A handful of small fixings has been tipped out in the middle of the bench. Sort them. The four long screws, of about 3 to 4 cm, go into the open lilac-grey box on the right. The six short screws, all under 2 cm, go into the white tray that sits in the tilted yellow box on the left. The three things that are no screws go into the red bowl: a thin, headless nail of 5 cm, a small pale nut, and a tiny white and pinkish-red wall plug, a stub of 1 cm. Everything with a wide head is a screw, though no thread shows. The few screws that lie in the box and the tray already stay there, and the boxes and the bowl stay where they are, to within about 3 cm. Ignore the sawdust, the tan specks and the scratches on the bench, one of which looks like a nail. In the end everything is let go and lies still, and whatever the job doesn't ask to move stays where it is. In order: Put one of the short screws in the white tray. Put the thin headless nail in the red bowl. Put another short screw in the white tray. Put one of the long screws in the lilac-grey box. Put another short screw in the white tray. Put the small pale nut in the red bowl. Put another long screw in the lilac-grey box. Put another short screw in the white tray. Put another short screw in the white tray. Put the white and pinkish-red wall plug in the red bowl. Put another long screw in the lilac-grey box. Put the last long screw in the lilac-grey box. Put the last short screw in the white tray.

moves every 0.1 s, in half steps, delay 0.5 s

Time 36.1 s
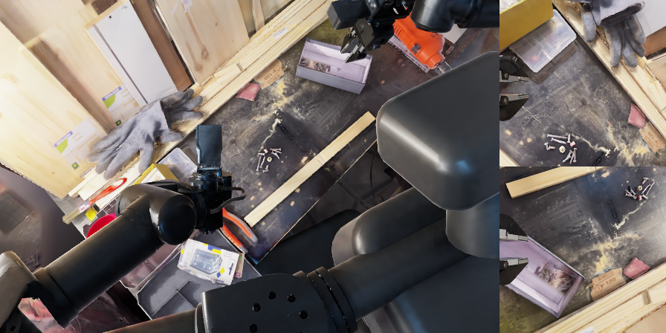C574 R559706378475597492469499595019e643637350 L487714308497589545600501505014e435627233

L558542527504488500500
L540534517502492500500
L514518510e520526502
L506506502e508512494
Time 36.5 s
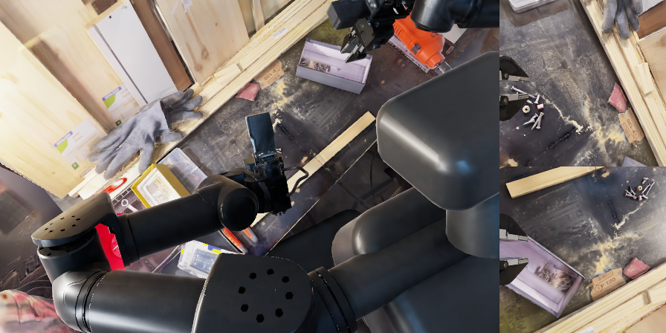C574 R559706378475597492469499595019e643637350 L509723320487585551597500525014e443647254

hold
hold
hold
hold
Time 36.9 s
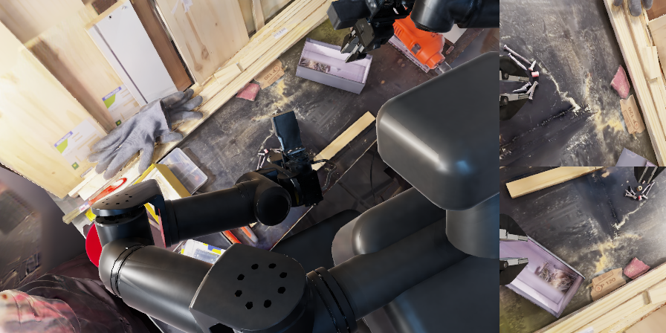C574 R559706378475597492469499595019e643637350 L518730324483584552595500531014e452657262

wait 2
L498512506
L496522512
L500526510
L500524506
L502520502
L502516500
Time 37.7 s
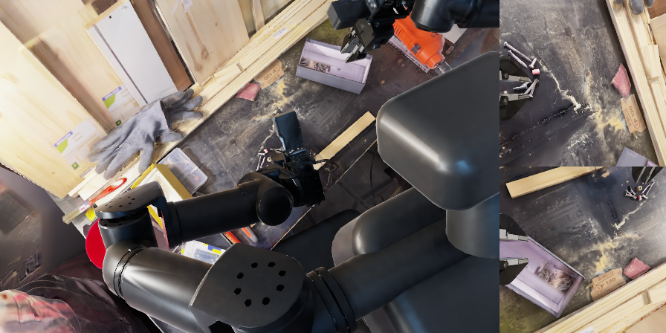C574 R559706378475597492469499595019e643637350 L517731325482584552595500532014e453659261

L504512500
L504510500
L506504500500502498486
L504502500500502498486
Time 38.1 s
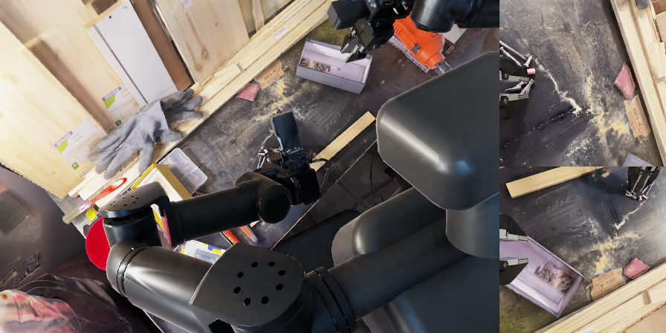C574 R559706378475597492469499595019e643637350 L516736326482584552595501532014e454660261

L502500500500500498494
hold
hold
hold
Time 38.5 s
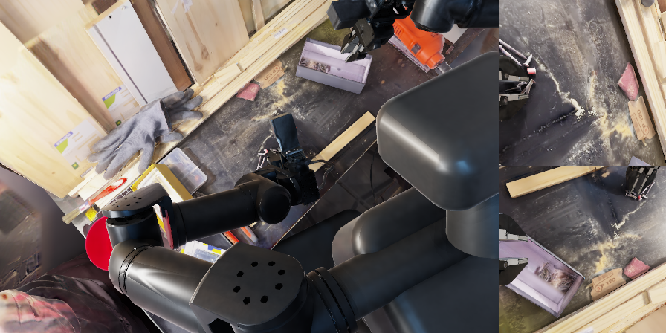C574 R559706378475597492469499595019e643637350 L517738326483584552595500531006e455661261

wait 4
L496484496498504500498
L492466490496510500498
L466450471484530498498
L443444453472548494498
L425446459474550500498
L431458463476548502498
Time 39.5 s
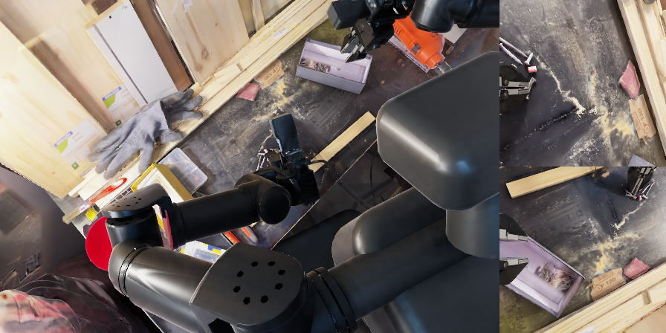C574 R559706378475597492469499595019e643637350 L517737326484585551595499530002e452657260

L452476473482532504498
L464484491492518506498e490478492
L486496494496510502498e496496492
L492498502
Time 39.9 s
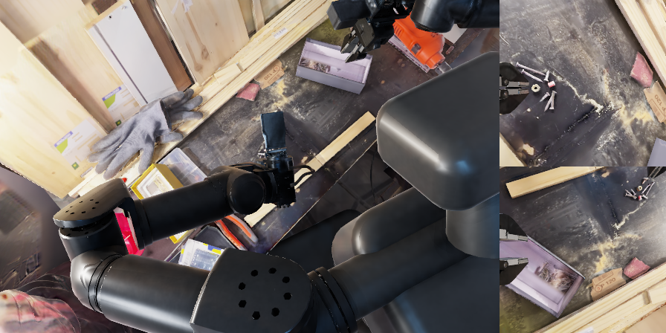C574 R559706378475597492469499595019e643637350 L509728316501593537600499501002e443645257

hold
hold
hold
hold
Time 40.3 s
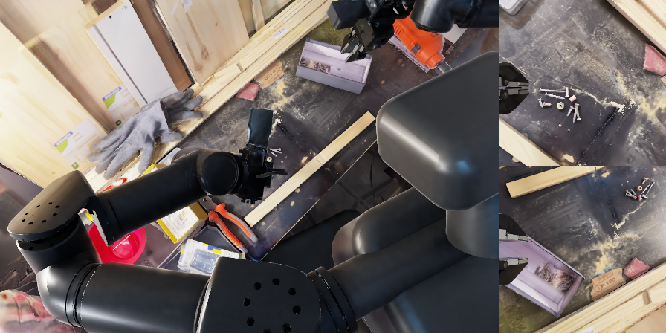C574 R559706378475597492469499595019e643637350 L502725312505596528599500484002e438635256

R484500480500490498492 L480488494500504500498
R467500461500480498492 L460474489500510500498
R441500433500466498494 L426458483504516500498
R427502417502456496500 L406450478506520500498
R412506401502446496500 L384452472506520502498
R408510396502444498500 L375454470506524502498
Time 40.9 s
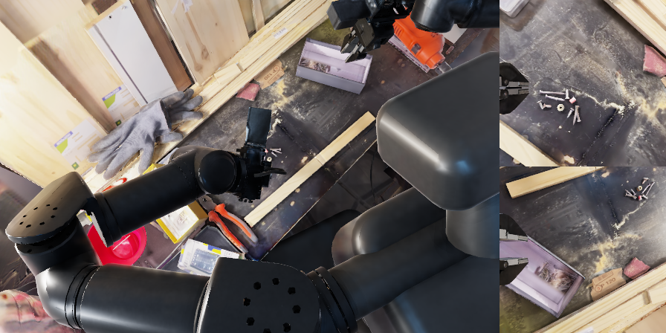C574 R558706377476597492467500594017e641637350 L501724310506596527598499482002e437633252

R406520396504444498500 L369464466506524502498
R408526396504444496500 L369474466506524500498
R412538397504446496500 L375502462504524500498
R412544401504448498500 L381524460504522498498
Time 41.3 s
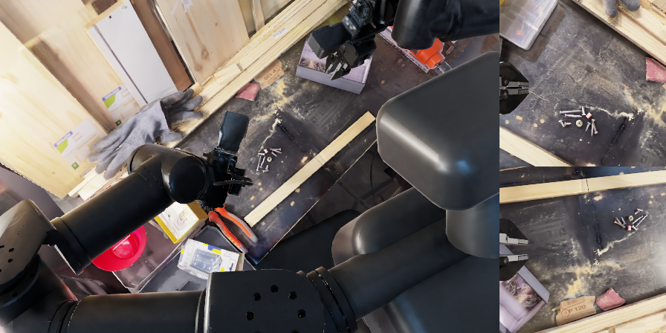C574 R544707361482597486441500581012e631639354 L483716305511595528594499467002e434624237

R416554403504448498500 L429558467500512498498
R418562405504450498500 L470580481
R433564419504458498500e405532462 L500566492
R445562433504466498500 L502546494
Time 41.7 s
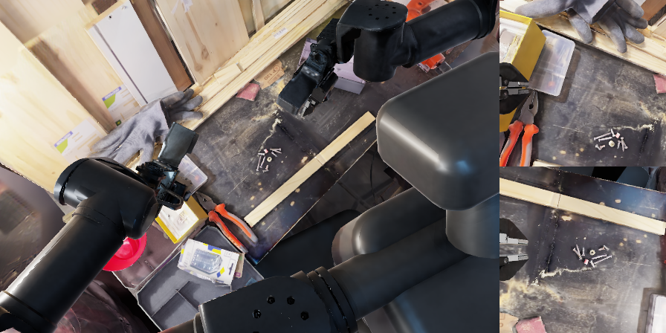C574 R525713340489598483414499552012e611641356 L457711299517594529585501448002e435618218

R467552455500478496500 L502522498
R480538472500488498500 L502508498
R490520490
R498508494
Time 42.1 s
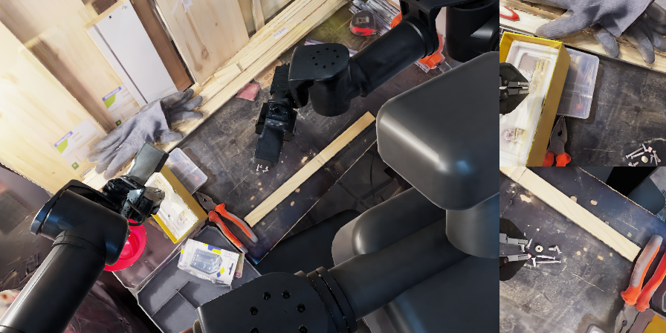C574 R509724322496599484402499519012e591645352 L447723295519594529583500444002e436618214

hold
hold
hold
hold
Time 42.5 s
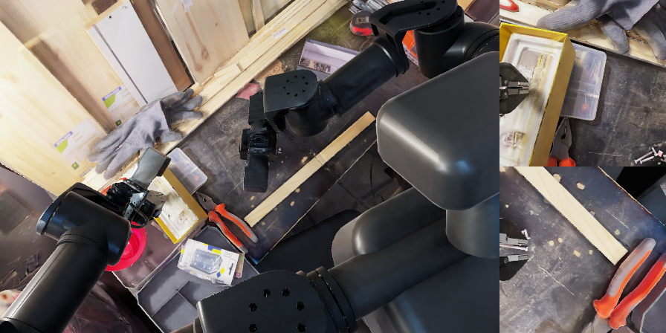C574 R504732316499599484400500508012e582649347 L447726295519594528583500444002e435619216

R500504498
R500510496
R502512494
R502512494
R500512494
R500510496e506518490
R502510496e508520490
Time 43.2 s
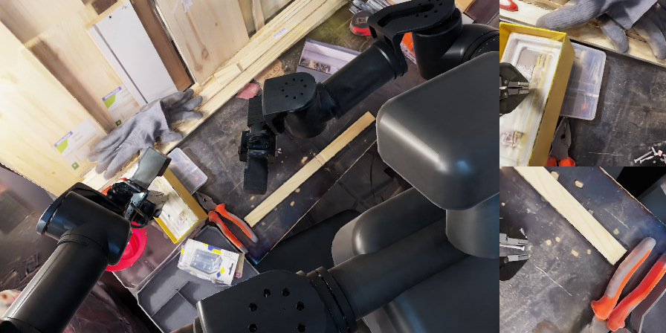C574 R504733316499599484400500508012e582649346 L447726295519594528582500443002e435619216

R502514494
R502514498
R500512498
R500508498
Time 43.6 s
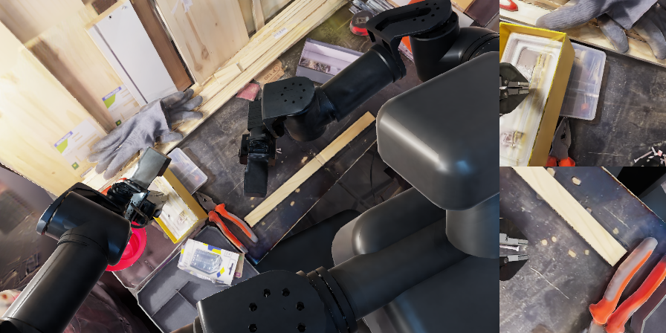C574 R504735315499599485400500508012e581651345 L447726295519594528582500443002e435619216

R500506498
R500506500
R500506500e508514492
R500504500e508516492
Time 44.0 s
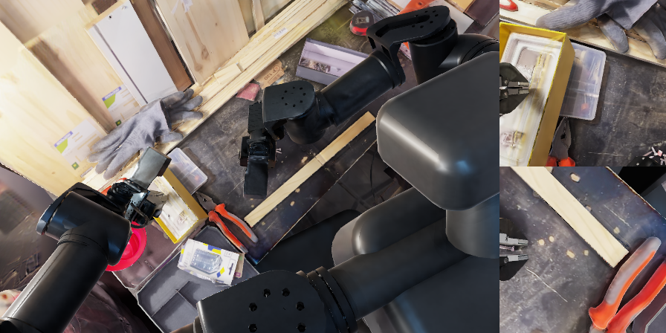C574 R504738314499599484400500508012e582653343 L447726295519594528582500443002e435619216

R502504496
R502504500
R502504502
R500500500
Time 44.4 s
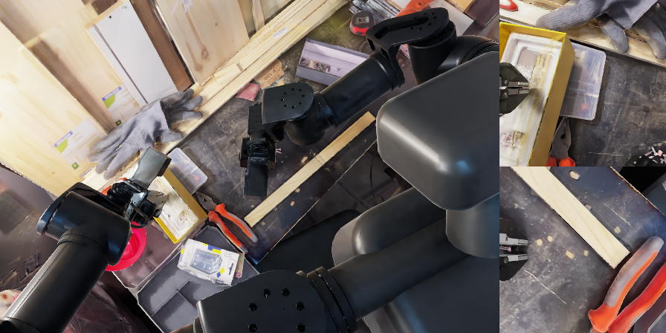C574 R504739314499599485400500508012e582654343 L447726295519594528582500443002e435619216

hold
hold
hold
R500500500500500500488
